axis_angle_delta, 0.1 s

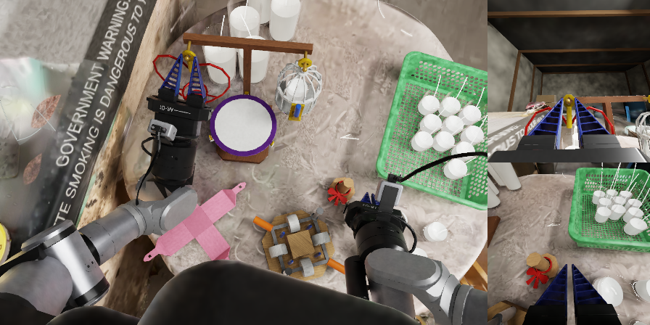R 415 -212 57, 77 4 -64, 6 -100 0, 11. L 504 220 288, 78 3 63, 4 -100 -1, 25. Camera 138 7 914, 30 9 -95, 27 -96 0

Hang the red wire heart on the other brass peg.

right position: 0.0 0.0 0.0; gripper: 1.1
left position: 0.5 0.3 -0.2; rotation: -0.08 0.43 0.90 0.3; gripper: 1.4
